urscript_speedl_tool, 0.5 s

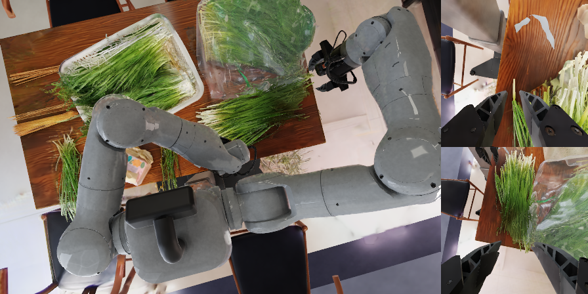R 305 786 236, -24 97 -11, -39 1 92, 59. L 29 980 -12, 0 100 0, -42 0 91, 22. Camera 1019, 0 100 2, 100 0 0

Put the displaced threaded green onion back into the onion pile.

speedl(in_tool([0.000, 0.000, 0.000, 0.00, 0.00, 0.00]), a=5) # right
rq_move(62) # right
speedl(in_tool([-0.007, 0.004, 0.030, 0.00, 0.00, 0.00]), a=5) # left
rq_move(187) # left
